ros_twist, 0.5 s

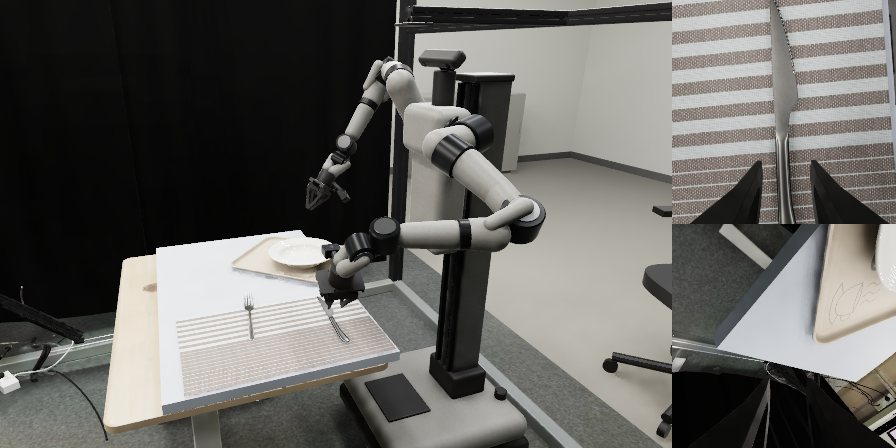R 263 -358 110, 54 5 -84, 60 68 43, 24. L 375 221 56, -1 -43 -90, -100 7 -2, 30. Camera 709 1176 627, -31 -89 -34, -94 33 0

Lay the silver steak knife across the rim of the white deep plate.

right_twist: {linear: {x: 0.000, y: 0.000, z: 0.000}, angular: {x: 0.00, y: 0.00, z: 0.00}}
right_gripper: {position: 0.024}
left_twist: {linear: {x: 0.001, y: 0.002, z: -0.020}, angular: {x: 0.02, y: 0.04, z: 0.02}}
left_gripper: {position: 0.031}
